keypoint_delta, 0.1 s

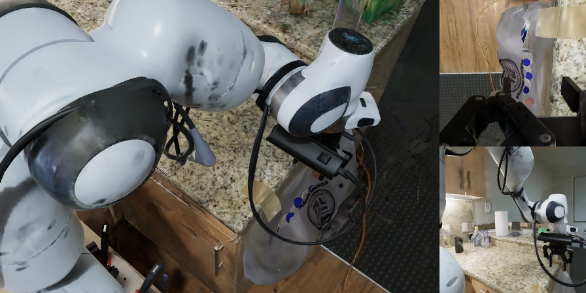R 192 773 498, 0 100 -1, -77 0 64, 60. Camera 882, 0 81 58, 100 0 0

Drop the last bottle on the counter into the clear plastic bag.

R499498499504501498497501504
